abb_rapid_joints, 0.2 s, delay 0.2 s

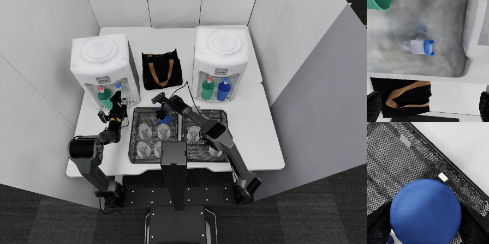R joints 43 138 -118 -3 49 1, 431 81 101, 32 29 -90, 66 -75 0, 60. L joints -1 98 -33 2 -56 -91, 440 293 215, 99 -5 -11, 11 0 99, 99. Camera -162 -4 1091, 47 -2 -88, -3 -100 1
T_ROB_R: MoveAbsJ [42.6,137.8,-118.2,-2.5,49.4,1.2], vmax, fine, tool0;
T_ROB_R: g_MoveTo 59.6;
T_ROB_L: MoveAbsJ [-0.6,97.9,-32.7,1.8,-56.2,-90.8], vmax, fine, tool0;
T_ROB_L: g_MoveTo 98.9;

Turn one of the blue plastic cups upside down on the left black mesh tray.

T_ROB_R: MoveAbsJ [42.6,138.5,-118.2,-2.5,48.8,1.4], vmax, fine, tool0;
T_ROB_R: g_MoveTo 48.8;
T_ROB_L: g_MoveTo 99.3;
